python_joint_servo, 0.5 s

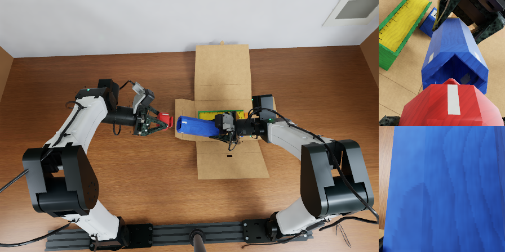R joints 5 104 50 -9 -66 -67, 329 -66 101, 11 92 -37, 99 -8 10, 53. L joints 1 109 79 -65 67 60, 339 99 168, -2 -92 -39, -81 -21 54, 53. Camera 68 20 797, 37 -1 -93, -4 -100 -1
right.servo_j([0.079, 1.820, 0.874, -0.154, -1.151, -1.171])
right.gripper.move(0.053)
left.servo_j([0.014, 1.904, 1.372, -1.137, 1.173, 1.052])
left.gripper.move(0.053)

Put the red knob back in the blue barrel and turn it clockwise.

right.gripper.move(0.012)
left.servo_j([-0.030, 1.865, 1.285, -0.986, 1.206, 0.911])
left.gripper.move(0.012)
